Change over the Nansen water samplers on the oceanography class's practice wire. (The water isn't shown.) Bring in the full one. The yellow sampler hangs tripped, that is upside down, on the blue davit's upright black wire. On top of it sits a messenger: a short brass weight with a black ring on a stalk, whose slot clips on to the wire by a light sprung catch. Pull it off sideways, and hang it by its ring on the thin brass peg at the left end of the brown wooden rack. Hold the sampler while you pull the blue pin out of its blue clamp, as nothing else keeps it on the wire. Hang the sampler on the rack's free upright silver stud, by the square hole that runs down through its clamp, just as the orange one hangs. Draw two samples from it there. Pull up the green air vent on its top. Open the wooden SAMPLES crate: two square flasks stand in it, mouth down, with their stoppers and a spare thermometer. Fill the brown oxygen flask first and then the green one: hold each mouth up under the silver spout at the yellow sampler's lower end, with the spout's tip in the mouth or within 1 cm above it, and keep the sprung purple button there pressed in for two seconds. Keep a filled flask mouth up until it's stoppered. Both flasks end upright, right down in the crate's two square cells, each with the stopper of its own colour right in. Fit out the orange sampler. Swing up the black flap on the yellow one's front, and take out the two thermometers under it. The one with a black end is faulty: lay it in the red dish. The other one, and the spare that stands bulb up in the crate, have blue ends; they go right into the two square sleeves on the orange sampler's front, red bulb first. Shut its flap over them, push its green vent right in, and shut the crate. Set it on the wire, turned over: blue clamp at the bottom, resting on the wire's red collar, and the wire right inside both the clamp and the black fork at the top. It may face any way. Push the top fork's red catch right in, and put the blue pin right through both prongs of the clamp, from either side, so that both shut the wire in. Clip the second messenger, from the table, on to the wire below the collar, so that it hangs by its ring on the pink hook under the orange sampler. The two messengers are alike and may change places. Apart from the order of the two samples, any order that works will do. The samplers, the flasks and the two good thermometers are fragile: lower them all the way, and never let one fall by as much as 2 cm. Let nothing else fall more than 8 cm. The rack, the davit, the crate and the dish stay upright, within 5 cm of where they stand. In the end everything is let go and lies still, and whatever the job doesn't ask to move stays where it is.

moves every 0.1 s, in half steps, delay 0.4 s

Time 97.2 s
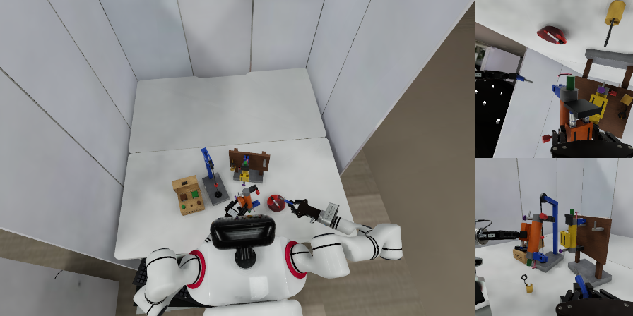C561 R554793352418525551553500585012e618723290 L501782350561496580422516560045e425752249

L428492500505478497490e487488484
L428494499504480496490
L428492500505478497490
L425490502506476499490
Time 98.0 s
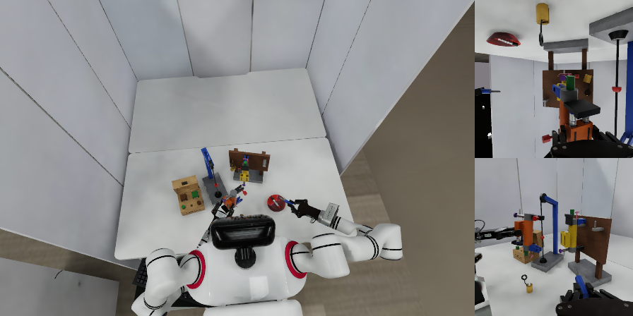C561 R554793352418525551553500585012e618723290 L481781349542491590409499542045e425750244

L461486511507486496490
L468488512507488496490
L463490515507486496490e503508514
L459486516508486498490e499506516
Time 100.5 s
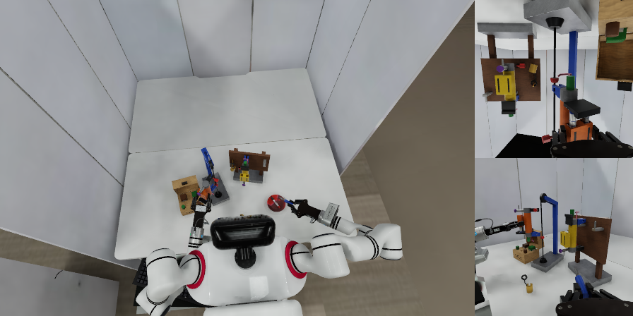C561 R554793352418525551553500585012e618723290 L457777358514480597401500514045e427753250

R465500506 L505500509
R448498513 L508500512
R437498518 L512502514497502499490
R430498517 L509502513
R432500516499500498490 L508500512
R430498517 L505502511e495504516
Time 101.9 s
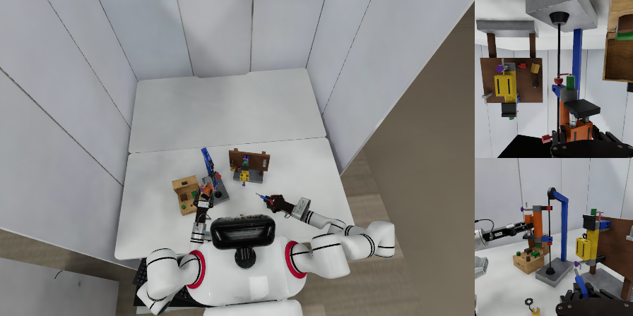C561 R521793359418527550552500585012e614729293 L460777364514481597401500515045e426754254

R422494515498498501490 L502504504e494502514
R453498508 L503504501e492502515
R454496510
R440500515
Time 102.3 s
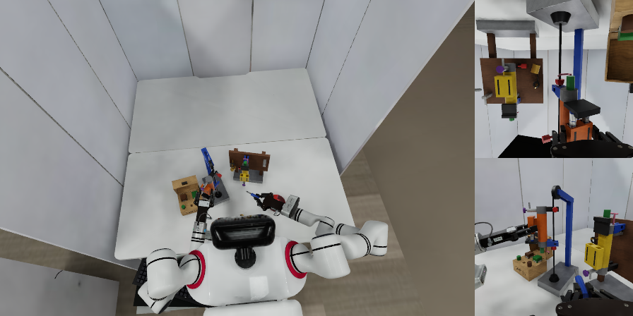C561 R512793362418527550553500585012e611733295 L460777364514481597401500515045e426754255

R427494515
R450496507
R462498508498500501490
R463502512
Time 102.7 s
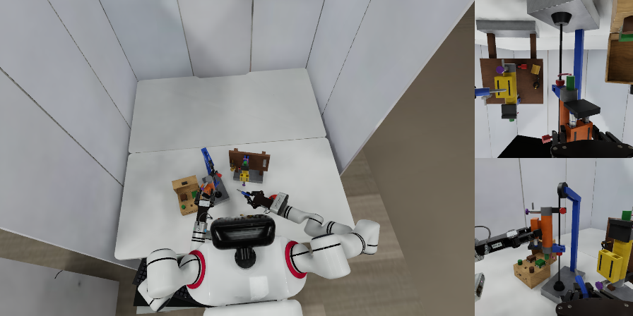C561 R501793364418528550552501585012e606738297 L460778364514481597401501515045e426754256

R462498510
R471498508 Le492500511
R477498507 Le490500512
R481500507
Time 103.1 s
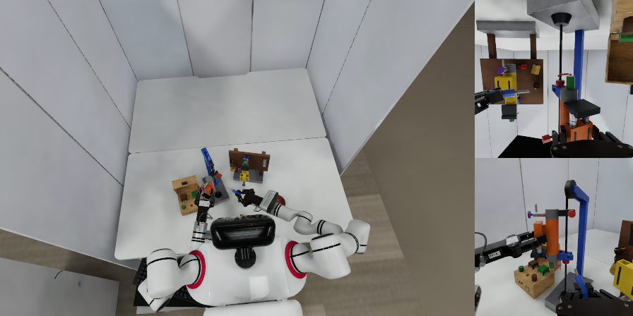C561 R492792366418528550552501585012e600743299 L460778364514481597401501515045e425754256

R485500505
R488500506
R490500507
R492500506
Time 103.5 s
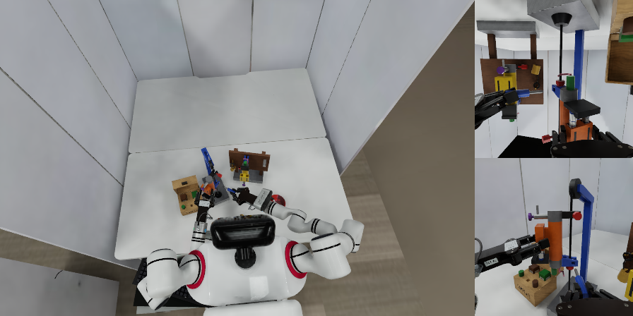C561 R487792368418528550552502585013e596746300 L460778364514481597401501515045e424754257

R492500506
R490500507
R493500504
Le492500511
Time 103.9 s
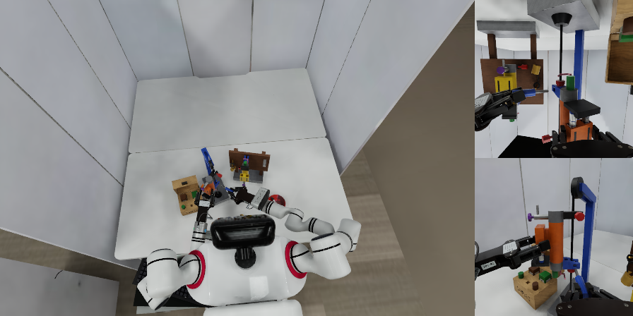C561 R485792369418528550552502585012e595747301 L461778364514481597401501515045e424754257

Le492500511
hold
hold
hold
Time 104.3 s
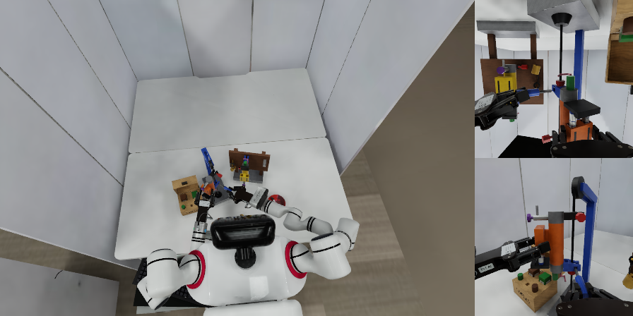C561 R484792370418528549552502585012e594747302 L461778364514481597401501515045e424754258

hold
hold
hold
hold
R501500502497498499490
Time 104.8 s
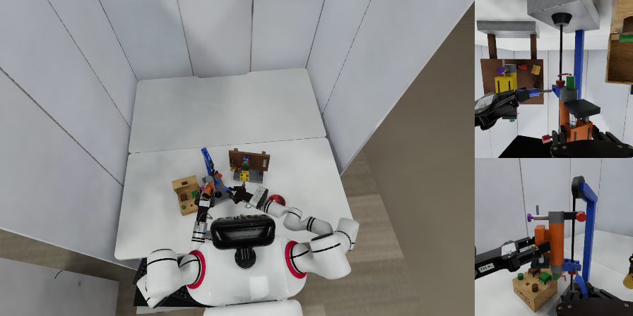C561 R484792370418528549552502585012e594747302 L461778364514481597401501515045e423754259

hold
hold
hold
R493500504
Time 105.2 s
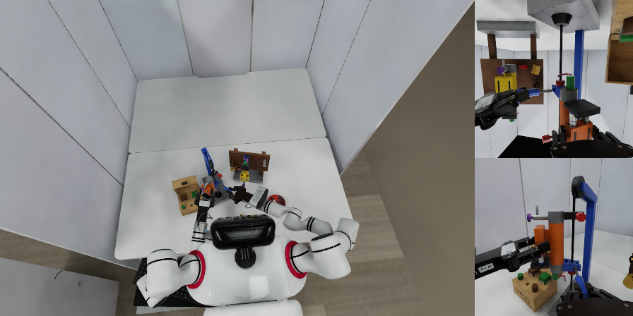C561 R484792370418528549552502586012e594747302 L461778364514481597401501515045e423754259

R487500509
R478500514
R475498517
R474498515
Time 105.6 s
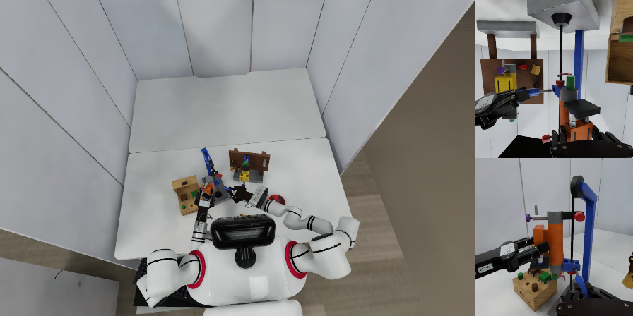C561 R483792370417529549551502586012e593747304 L461778364514481597401501515045e423754259

R476498514
R482500509
R488498506
R493500504500500500514
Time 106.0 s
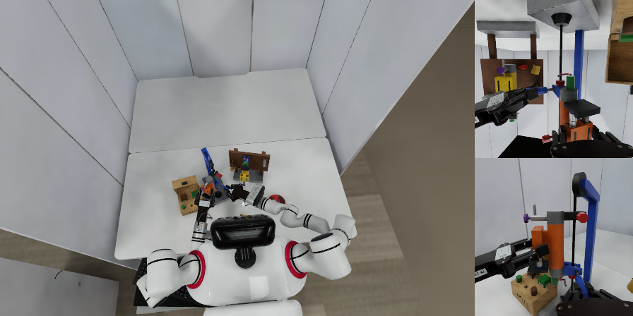C561 R479792373418529549551502586012e590748306 L461778364514481597401501515045e423754259

R496498502500500500513
R498500501500500500510
hold
hold
